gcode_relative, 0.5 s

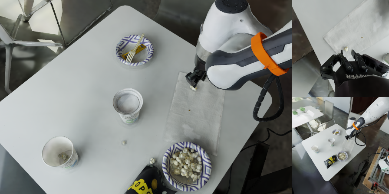R 555 -60 59, 0 0 -100, 36 93 0, 41. Camera 503 401 765, 23 -39 -89, -86 -51 1

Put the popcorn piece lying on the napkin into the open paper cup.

G91 G1 X0.1 Y-0.4 Z-24.6 A0.0 B0.0 C0.0 S41.0
